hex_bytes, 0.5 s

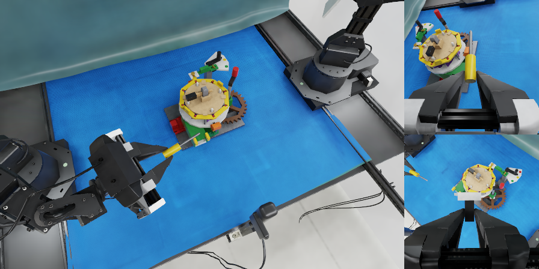R 224 173 302, -69 68 25, 41 8 91, 11. L -62 409 167, 67 41 61, 55 27 -79, 13. Camera 646, 2 89 46, 100 -2 0

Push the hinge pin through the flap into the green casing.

8287F98357D8704A2BFFF53078477384C7DEA16FFF
